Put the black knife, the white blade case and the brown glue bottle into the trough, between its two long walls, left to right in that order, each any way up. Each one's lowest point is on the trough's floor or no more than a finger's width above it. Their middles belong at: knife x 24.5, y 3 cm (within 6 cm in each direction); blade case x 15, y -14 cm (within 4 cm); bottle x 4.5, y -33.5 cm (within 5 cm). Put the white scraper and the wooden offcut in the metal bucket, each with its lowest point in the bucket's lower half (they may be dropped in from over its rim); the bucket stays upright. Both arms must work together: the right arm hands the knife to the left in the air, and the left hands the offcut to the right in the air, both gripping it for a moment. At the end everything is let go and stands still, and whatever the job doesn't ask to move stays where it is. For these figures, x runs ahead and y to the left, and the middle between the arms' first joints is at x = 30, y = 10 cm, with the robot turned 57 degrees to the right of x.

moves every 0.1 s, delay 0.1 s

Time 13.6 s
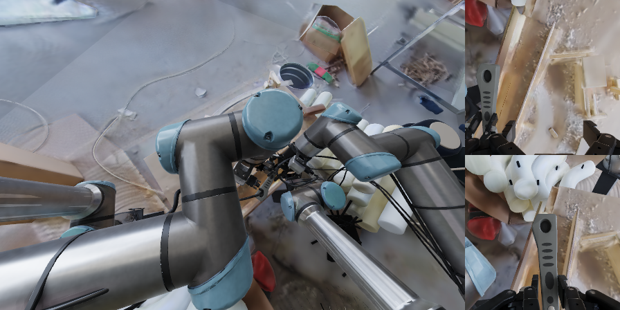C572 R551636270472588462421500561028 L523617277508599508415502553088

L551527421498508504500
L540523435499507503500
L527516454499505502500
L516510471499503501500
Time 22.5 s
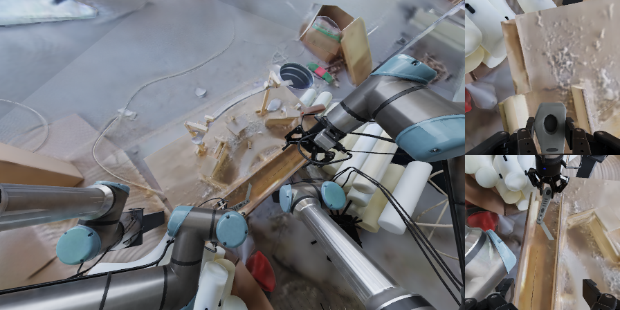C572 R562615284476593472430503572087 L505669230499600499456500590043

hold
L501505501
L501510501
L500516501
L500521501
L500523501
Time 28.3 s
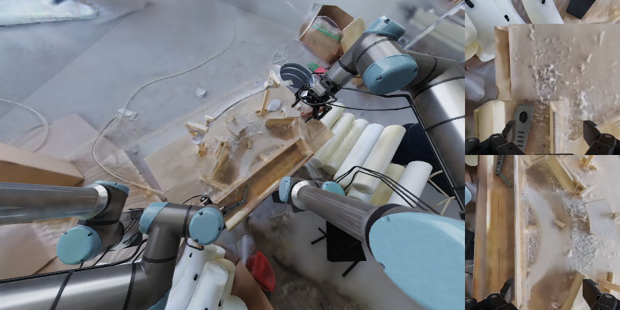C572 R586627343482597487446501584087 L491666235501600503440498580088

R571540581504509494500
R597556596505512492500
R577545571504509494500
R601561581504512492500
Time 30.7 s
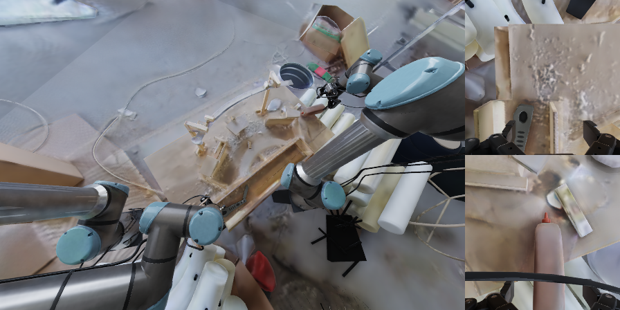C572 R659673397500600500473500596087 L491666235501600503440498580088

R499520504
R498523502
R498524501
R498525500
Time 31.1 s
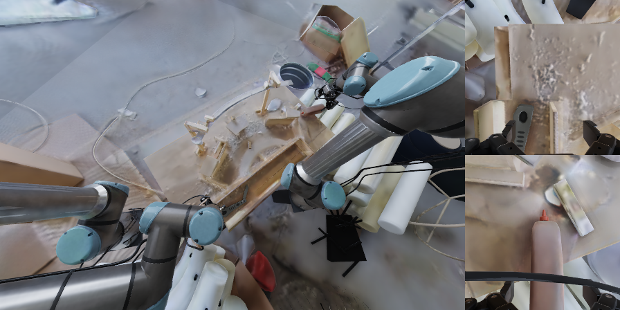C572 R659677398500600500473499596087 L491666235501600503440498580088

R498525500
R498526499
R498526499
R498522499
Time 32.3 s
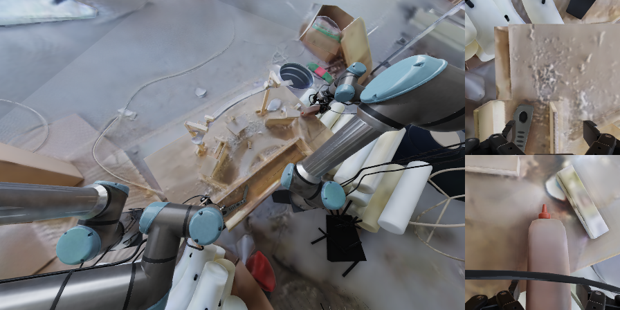C572 R659688398500600500473500596067 L491666235501600503440498580088

R500499500500500500460
R500488500500500500460
R500476500500500500460
R500457500500500500460
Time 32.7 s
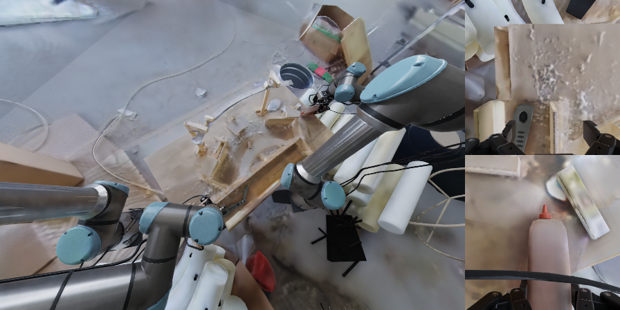C572 R659688398499600499473501596053 L491666235501600503440498580088

R501440502
R497432495501497499490
R493429489501495499490
R489439482501492499490
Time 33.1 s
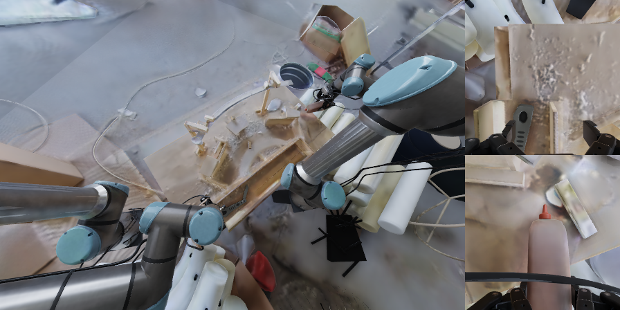C572 R658676398499600499473501596052 L491666235501600503440498580088

R487451478501490500490
R489467482501492500490
R492480486500494500490
R495489492500496500490
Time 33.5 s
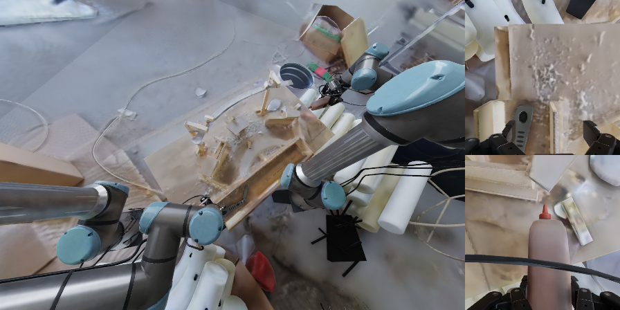C572 R656664393500600499466501594052 L491666235501600503440498580088

R497494496
R499496498
R500497499
R500498500
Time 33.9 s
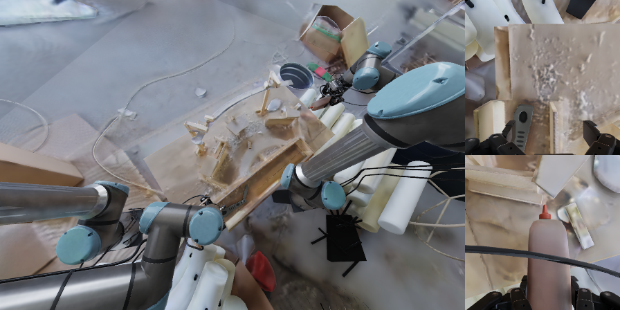C572 R655662392500600499464501593052 L491666235501600503440498580088

hold
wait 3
R497498496
R489491486501499500490
R476482469501498500490
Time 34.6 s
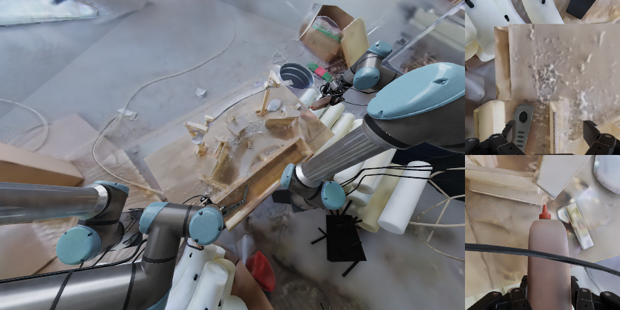C572 R655662392500600499463501593052 L491666235501600503440498580088

R461473449500495500490
R446468427500493500490
R433467407500491500490
R424472389500490500490
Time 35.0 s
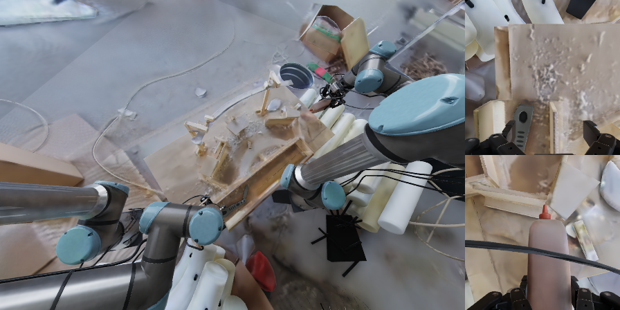C572 R645655378500600500460500591052 L491666235501600503440498580088

R440481410500492500490
R436490401500491500490
R435501394500490500490
R430512383500489500490
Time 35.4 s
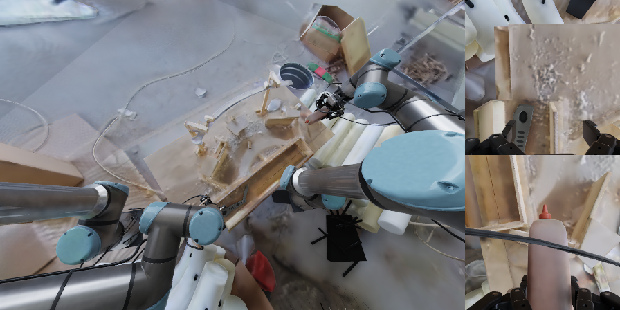C572 R630650357500600500454500589052 L491666235501600503440498580088

R445513406500491500490
R446523405500491500490
R450532408500491500490
R451540409499491500490
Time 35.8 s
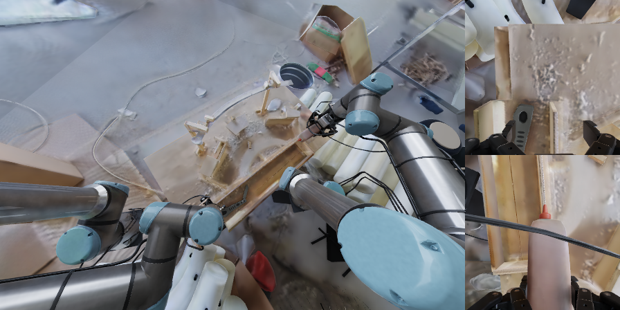C572 R616652332500600500446500584052 L491666235501600503440498580088

R456544416499492500490
R464543429499493500490
R474535448500495500490
R483524466500496500490
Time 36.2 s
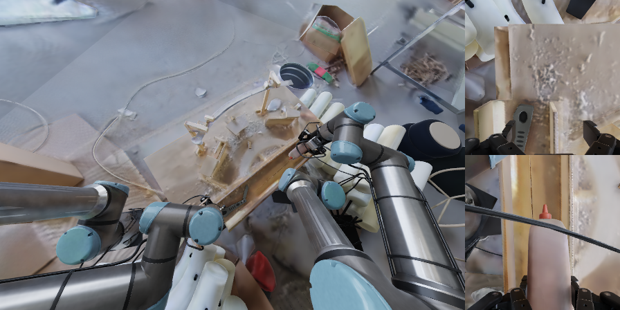C572 R605662311500600500441500581052 L491666235501600503440498580088

R490515481
R495508490
R498504495
R499502498
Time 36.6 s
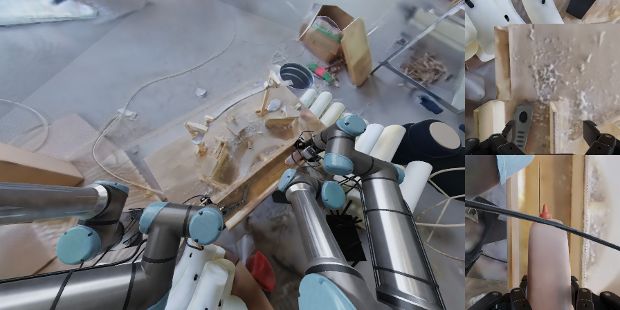C572 R602666305500600500439500579052 L491666235501600503440498580088

hold
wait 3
R500505500
R500511500
R500516500
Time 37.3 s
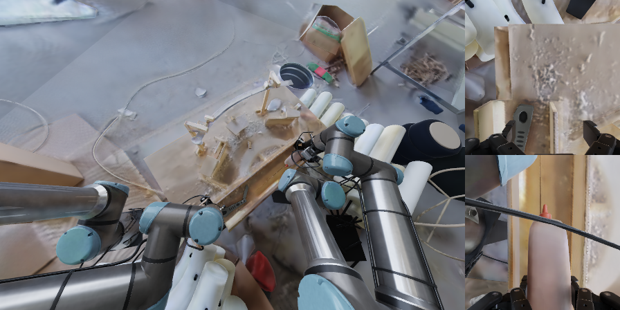C572 R602667305500600500439500579052 L491666235501600503440498580088

R500519500
R500521500
R500522500
R500522500
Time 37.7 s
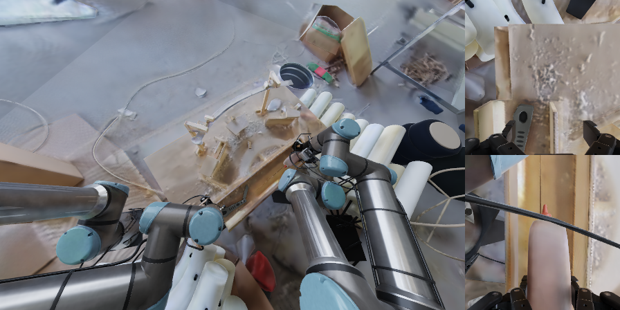C572 R602671305500600500439500579052 L491666235501600503440498580088

R500522501
R500522501
R500522501
R500522500
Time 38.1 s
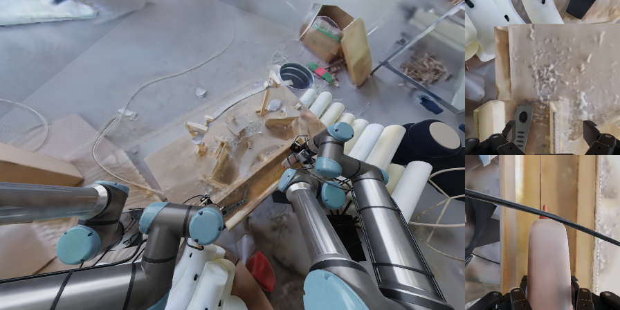C572 R602677305500600500438500579052 L491666235501600503440498580088

R500522500
R500522500
R500522500
R500519500
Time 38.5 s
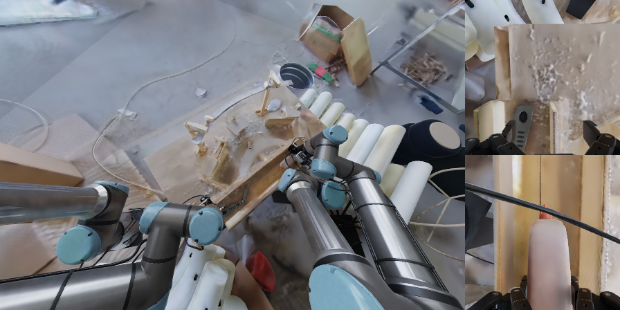C572 R602682305500600500438500579052 L491666235501600503440498580088

R500516500
R500512500
R500508500
R500505500
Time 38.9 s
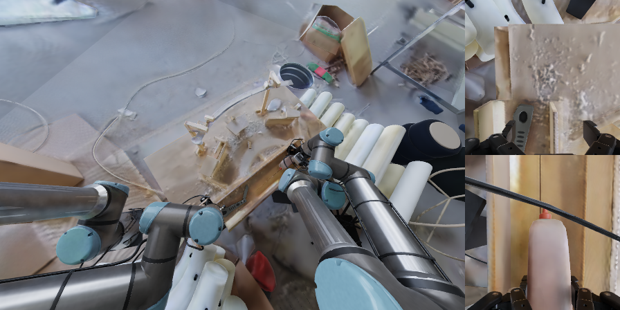C572 R602686305500600500438500579052 L491666235501600503440498580088

R500503500
R500501501500500500514
R500500501500500500507
R500500501500500500507
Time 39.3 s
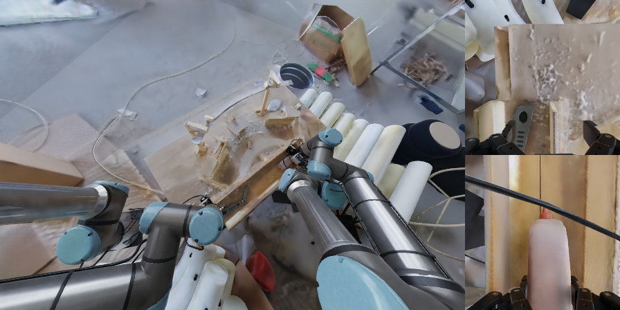C572 R602687305500600500438500579052 L491666235501600503440498580088

R500499500500500500507
R500488500
R500477500
R503462508500498500500
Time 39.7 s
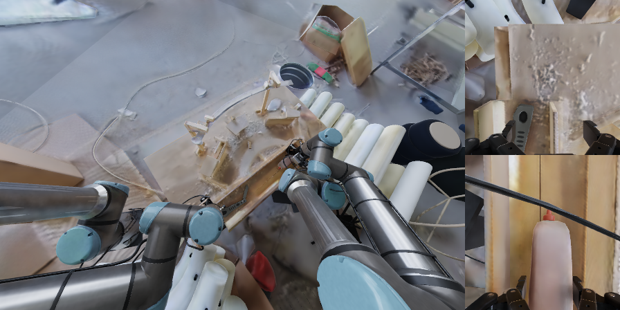C572 R602686305500600500438500579059 L491666235501600503440498580088

R505450516500496500500
R508448529500492500529
R511450540500488500529
R511458541500488500529
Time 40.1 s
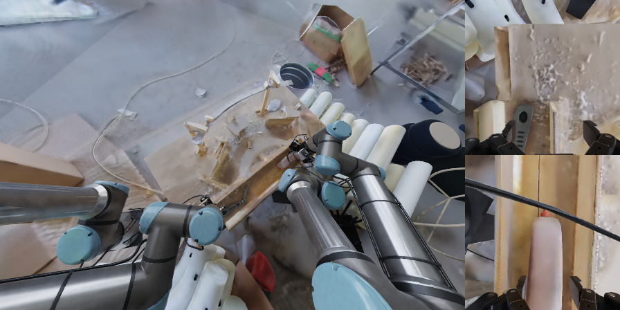C572 R603676308500600500436500577059 L491666235501600503440498580088

R511466539500488500528
R508477529500492500515
R505486519500495500500
R503492510500497500500
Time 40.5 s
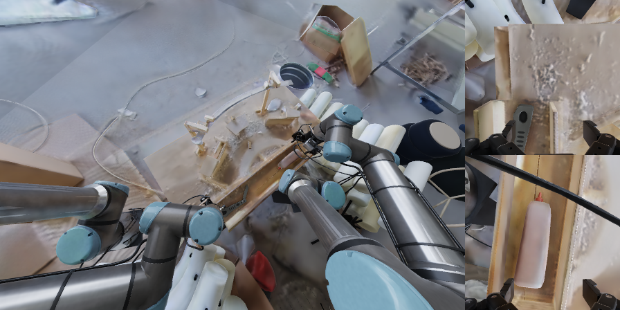C572 R605668317500600500429500571088 L491666235501600503440498580088

R501496505
R501498502
hold
hold
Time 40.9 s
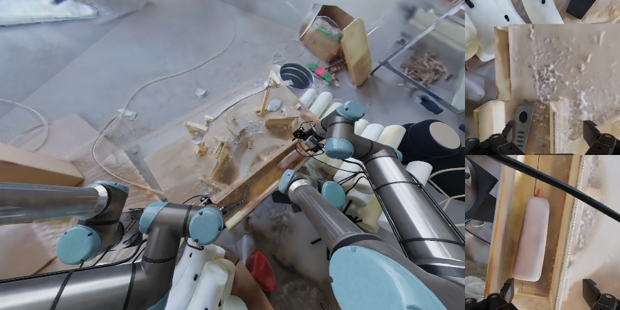C572 R606666319500600500428500569088 L491666235501600503440498580088

hold
hold
R501498504
R505493514
R510487531
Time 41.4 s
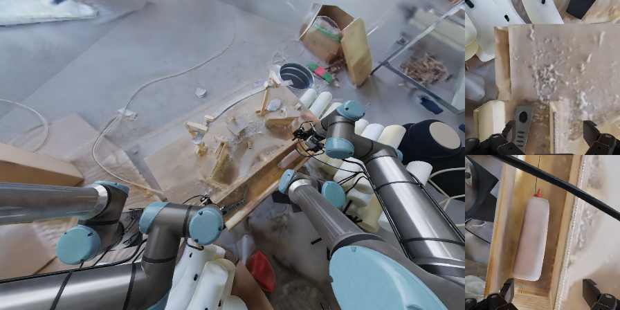C572 R606666320500600500428500569088 L491666235501600503440498580088

R517481552
R523478574
R529479595
R534485613
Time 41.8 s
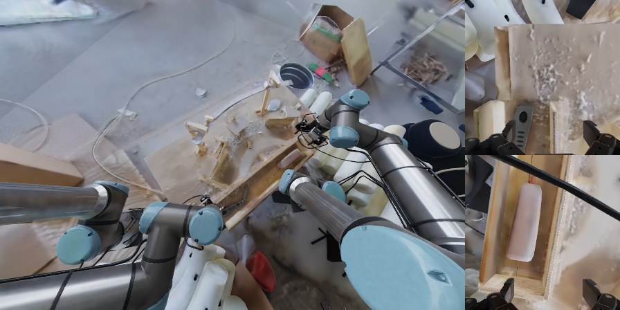C572 R609662330500600500428500569088 L491666235501600503440498580088

R537494626
R529500600
R529510604
R529521607
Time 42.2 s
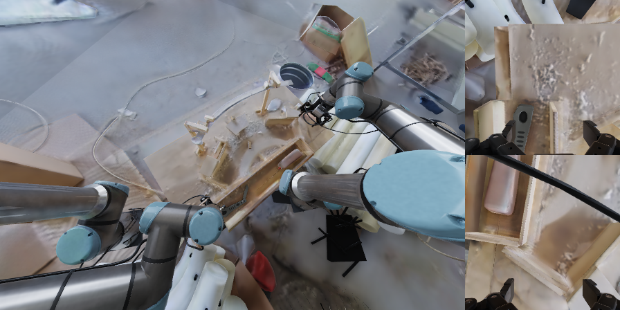C572 R618659357500600500428500569088 L491666235501600503440498580088

R530531613
R529540613
R525544604
R520543587
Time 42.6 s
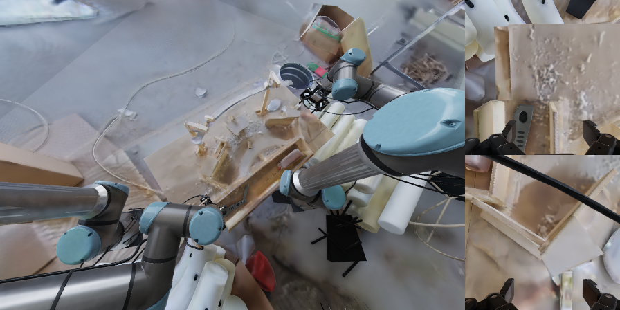C572 R625665384500600500428500569088 L491666235501600503440498580088

R514536564
R509525541
R505516524
R502508512
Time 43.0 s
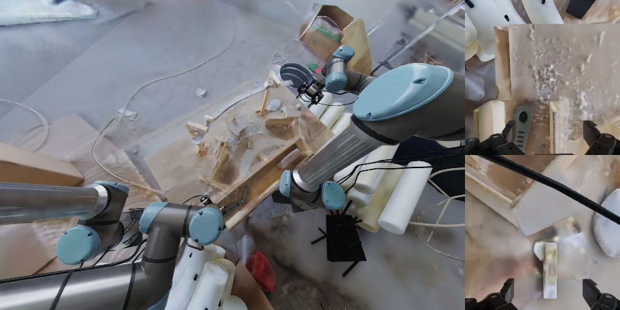C572 R629673401500600500428500569088 L491666235501600503440498580088

R500504506
R500502503
R499501501
hold
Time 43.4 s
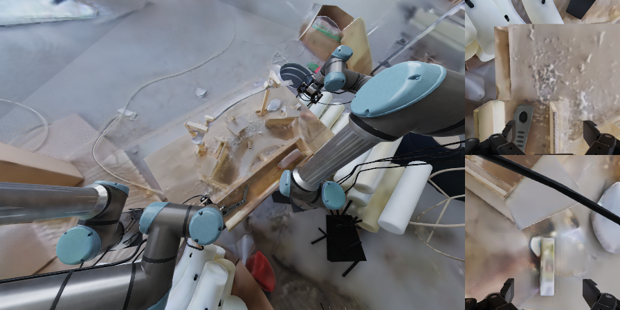C572 R629675403500600500428500569088 L491666235501600503440498580088

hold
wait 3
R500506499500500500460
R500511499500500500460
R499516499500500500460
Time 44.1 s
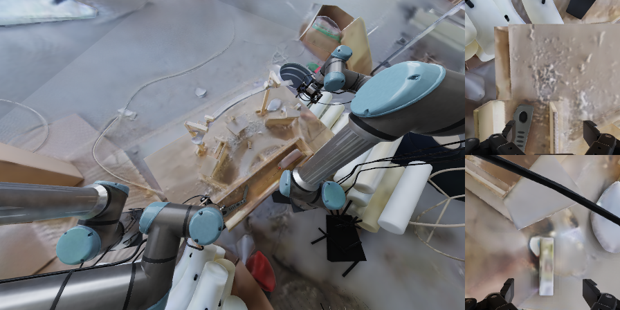C572 R629675403500600500428500569088 L491666235501600503440498580088

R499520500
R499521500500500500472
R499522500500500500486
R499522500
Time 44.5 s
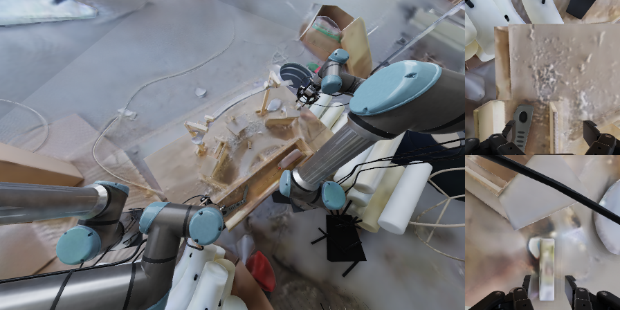C572 R629679403500600500428500569048 L491666235501600503440498580088

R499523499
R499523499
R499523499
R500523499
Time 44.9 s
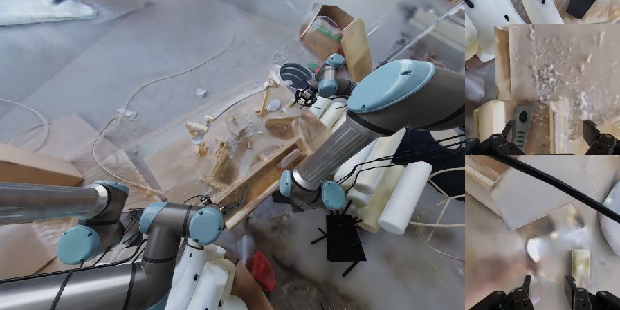C572 R628685403500600500428500569046 L491666235501600503440498580088

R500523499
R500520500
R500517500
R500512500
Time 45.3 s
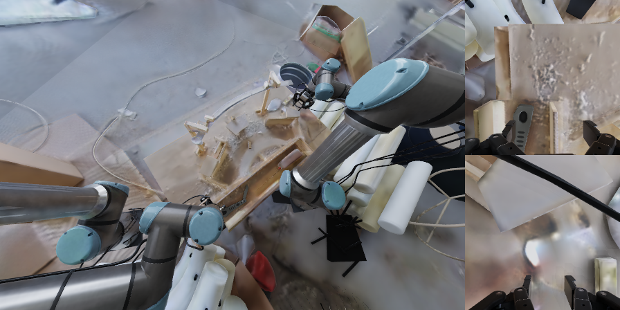C572 R628690403500600500428500569046 L491666235501600503440498580088

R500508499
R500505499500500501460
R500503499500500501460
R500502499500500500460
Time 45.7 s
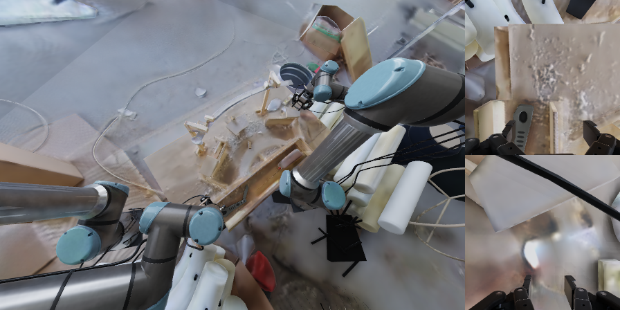C572 R628692403500600500428500569046 L491666235501600503440498580088

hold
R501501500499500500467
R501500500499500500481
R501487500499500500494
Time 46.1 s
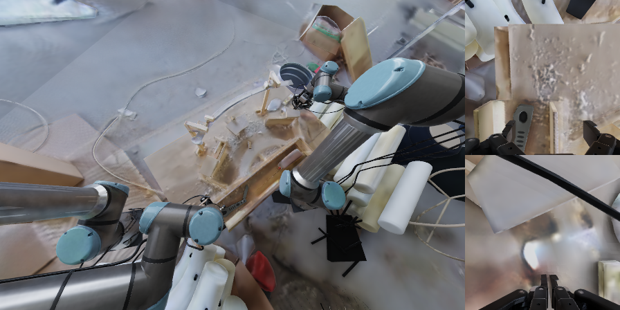C572 R628692403500600500428500569006 L491666235501600503440498580088

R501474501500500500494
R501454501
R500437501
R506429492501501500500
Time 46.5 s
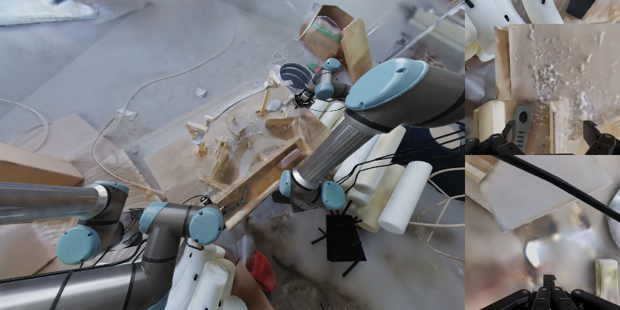C572 R628688403500600499428500569000 L491666235501600503440498580088

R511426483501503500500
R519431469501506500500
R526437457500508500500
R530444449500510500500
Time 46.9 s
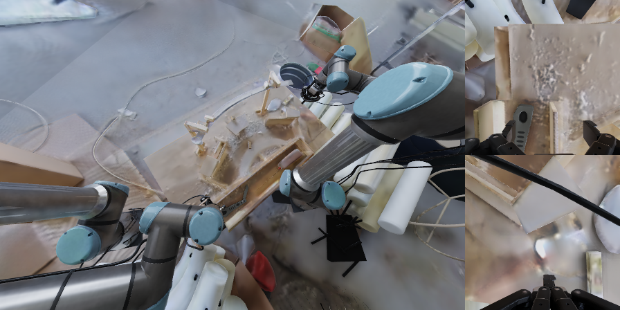C572 R632669398500600500430500571000 L491666235501600503440498580088

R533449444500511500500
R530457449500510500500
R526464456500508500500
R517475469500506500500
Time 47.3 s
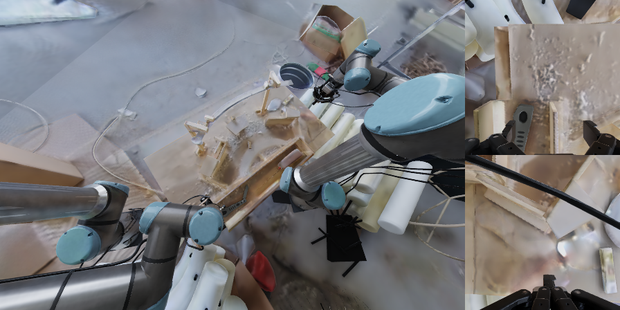C572 R639659387500600499436500577000 L491666235501600503440498580088

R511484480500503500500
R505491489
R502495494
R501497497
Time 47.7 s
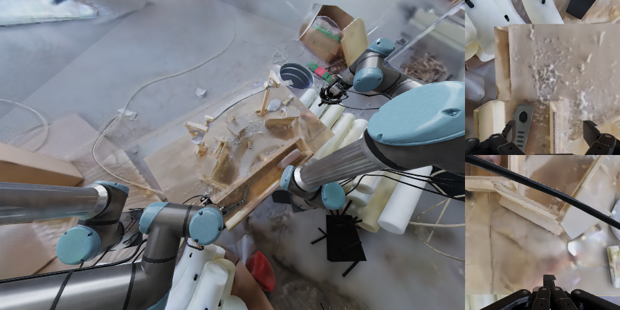C572 R642654381500600499438500579000 L491666235501600503440498580088

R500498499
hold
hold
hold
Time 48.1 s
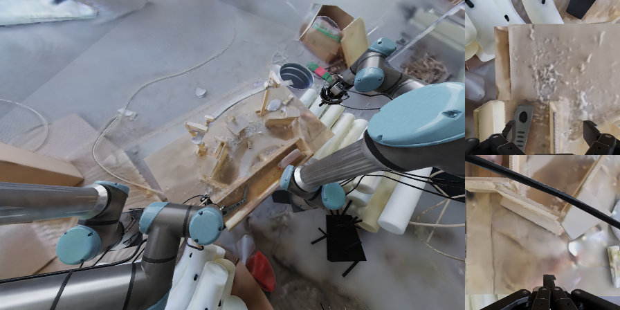C572 R642653381500600499438500579000 L491666235501600503440498580088

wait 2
R500500500500500500540
R500500500500500500540
R500500500500500500540
R500500500500500500540
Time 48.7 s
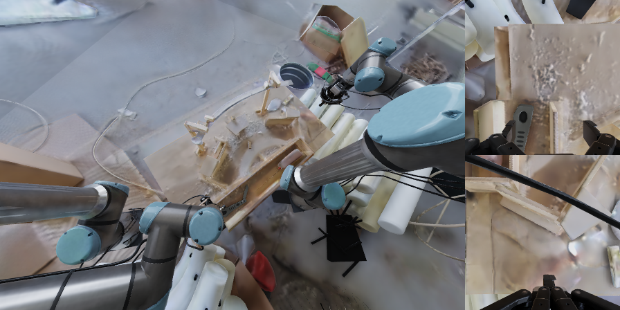C572 R642653381500600499438500579007 L491666235501600503440498580088

R500500500500500500540
R500500500500500500540
R500500500500500500540
R500500500500500500540
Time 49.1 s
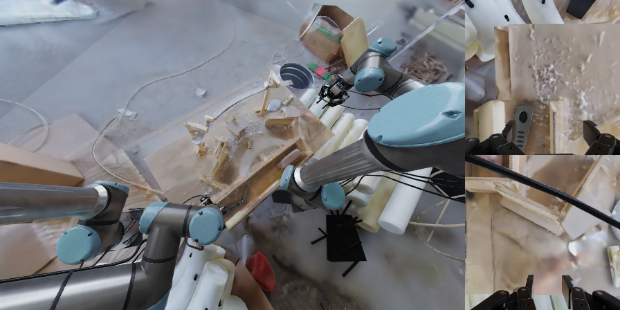C572 R642653381500600499438500579046 L491666235501600503440498580088

R500500500500500500536
R500500500500500500522
R500500500500500500509
R497503510500499500508
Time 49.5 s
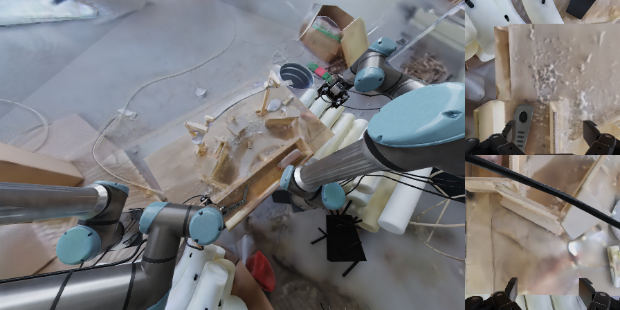C572 R642653381500600499438500579083 L491666235501600503440498580088

R487511536500496500500
R472525570500492500500
R452542602501488500500
R457538588501490500500
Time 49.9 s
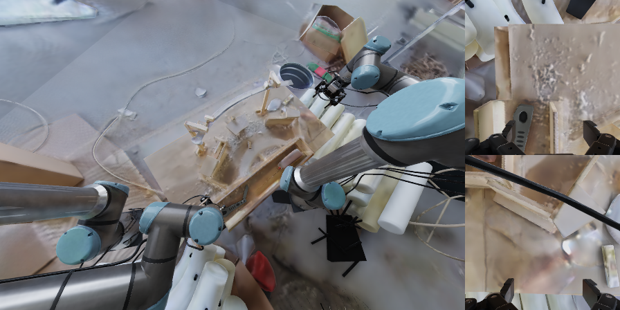C572 R639656388500600499436500577088 L491666235501600503440498580088

R443551596500488500500
R437556591500489500500
R440553578500490500500
R454540556500493500500
